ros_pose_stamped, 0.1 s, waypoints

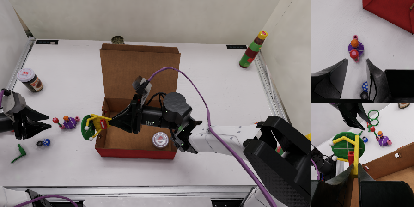R 251 108 173, 17 99 0, 85 -15 -50, 7. L 279 343 106, 44 -80 -40, -87 -49 2, 35. Camera -1 5 702, 51 -4 -86, -2 -100 4
right_pose: {position: {x: 0.2508, y: 0.1077, z: 0.1727}, orientation: {x: -0.641, y: -0.301, z: -0.404, w: 0.579}}
right_gripper: {position: 0.0067}
left_pose: {position: {x: 0.2787, y: 0.3434, z: 0.1058}, orientation: {x: 0.727, y: -0.416, z: 0.468, w: 0.283}}
left_gripper: {position: 0.0351}

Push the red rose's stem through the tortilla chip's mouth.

right_pose: {position: {x: 0.2509, y: 0.1076, z: 0.1722}, orientation: {x: -0.641, y: -0.301, z: -0.406, w: 0.577}}
right_gripper: {position: 0.0000}
left_pose: {position: {x: 0.2907, y: 0.3354, z: 0.0938}, orientation: {x: 0.724, y: -0.414, z: 0.477, w: 0.276}}
left_gripper: {position: 0.0342}
